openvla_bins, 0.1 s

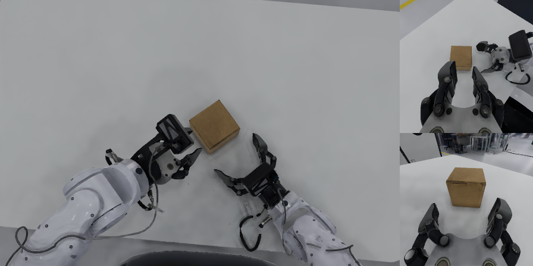R 72 45 1170, -64 -74 20, 77 -63 12, 107. L -16 21 1054, 68 -39 62, 58 80 -14, 35. Camera 1211, 0 -16 -99

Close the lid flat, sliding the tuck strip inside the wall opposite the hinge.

132 132 122 128 128 128 254 125 130 126 127 128 128 141
